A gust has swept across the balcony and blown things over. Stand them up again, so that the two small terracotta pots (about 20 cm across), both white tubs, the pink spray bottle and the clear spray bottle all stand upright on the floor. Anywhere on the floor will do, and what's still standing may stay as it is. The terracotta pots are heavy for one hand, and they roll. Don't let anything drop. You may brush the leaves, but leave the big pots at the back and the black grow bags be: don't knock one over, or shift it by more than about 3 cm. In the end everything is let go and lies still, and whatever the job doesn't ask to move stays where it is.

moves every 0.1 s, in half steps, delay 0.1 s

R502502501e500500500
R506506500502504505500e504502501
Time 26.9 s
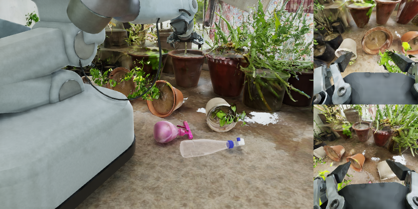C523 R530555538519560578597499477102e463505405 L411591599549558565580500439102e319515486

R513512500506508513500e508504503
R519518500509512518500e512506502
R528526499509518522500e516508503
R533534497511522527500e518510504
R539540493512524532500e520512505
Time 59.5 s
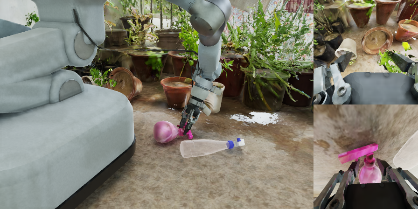C523 R524641508460587471529482406052e537515464 L411591599549558565580500439102e319515486

R490514492
R490514492
R491508495
R493504495499500502460
R495502496499500502460
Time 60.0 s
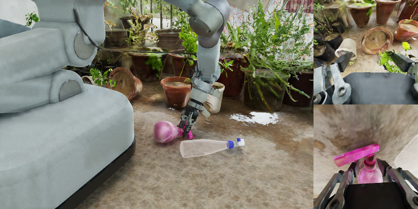C523 R523644507460587471529482406052e536516464 L411591599549558565580500439102e319515486

R495502496499500502460
R494502498500500500470
R496502501500500500471
R494502500499500502471
R494502498
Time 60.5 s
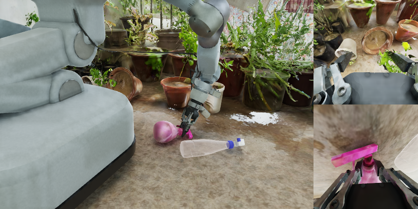C523 R523644507460587471529482406030e536517464 L411591599549558565580500439102e319515486

R496502499
R496500501
R496500501
R496500501
R496502501
R496502501
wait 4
R504468508508496494490
R509434516515492488490
R517430523523486483490
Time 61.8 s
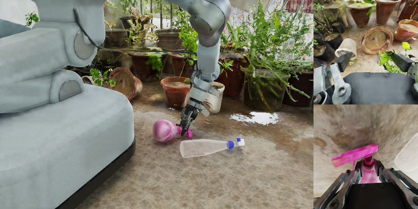C523 R524641508462588473530484406030e537514462 L411591599549558565580500439102e319515486

R515444529528482480490
R510456527528482480490
R512460526527484478490
R513466528529484478490
R511470527528482480490
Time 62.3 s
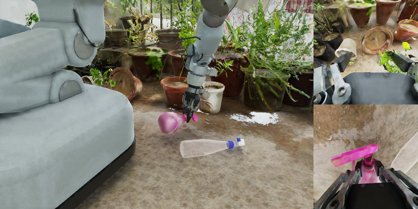C523 R529630514481598489540498408030e542499450 L411591599549558565580500439102e319515486

R513472524526484480490
R515472524526484480490
R513472524526484480490
R514474522526484480490
R512474521526484480490
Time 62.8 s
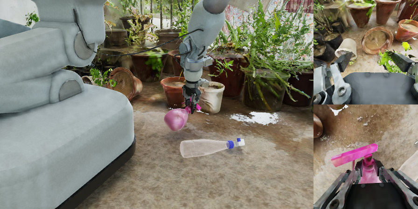C523 R535622524503599517555512418030e543487444 L411591599549558565580500439102e319515486

R514474520526484480490
R514474520526484480490
R514476520524484479490
R514478520524484479490
R516480521526484480490
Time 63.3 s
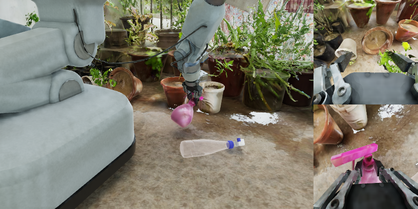C523 R540616532517589542570519431030e543481441 L411591599549558565580500439102e319515486

R519482519527484478490
R521486518525484477490
R519488519524486479490
R520488520526486480490
R520488520527484478490
